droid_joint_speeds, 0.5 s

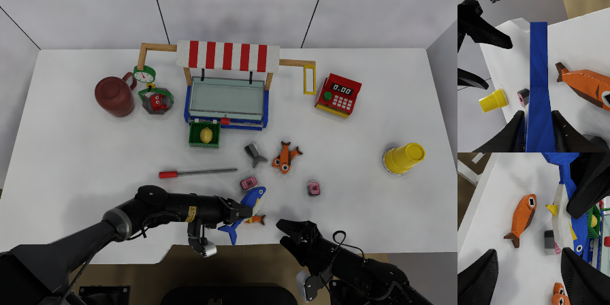R joints 28 55 -5 -67 -25 -21, 157 -125 74, 46 70 -55, 58 23 78, 51. L joints -37 99 -43 82 -42 59, 206 -36 74, 0 -86 -51, 23 50 -84, 20. Camera 127 2 757, 31 -1 -95, -2 -100 0

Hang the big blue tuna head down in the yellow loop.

[0.36, 0.21, 0.01, 1.35, -0.33, -0.61, 0.60, 0.19, -0.04, -0.01, 0.19, -0.23, -0.75, 0.85]
